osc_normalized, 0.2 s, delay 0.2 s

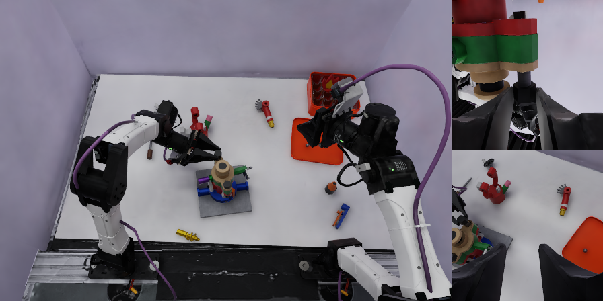R 284 -194 340, 79 53 -31, 51 -85 -14, 34. L 295 44 168, -20 -86 -47, 97 -23 1, 23. Camera -166 15 965, 51 0 -86, 0 -100 0

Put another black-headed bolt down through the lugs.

[0.000, 0.000, 0.000, 0.000, 0.000, 0.000, 0.23, 0.004, -0.006, 0.025, -0.023, 0.000, 0.004, 1.00]
